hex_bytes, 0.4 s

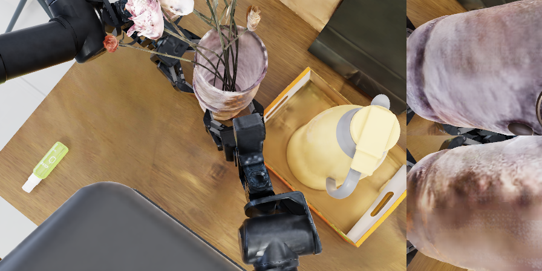R 55 814 219, -21 43 88, 97 1 23, 82. L 7 811 282, 77 43 -48, -52 -2 -85, 80. Camera 902, 0 98 19, 100 0 0

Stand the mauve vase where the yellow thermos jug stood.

9268017857FA81A7FF4689277FA77880A80980246D
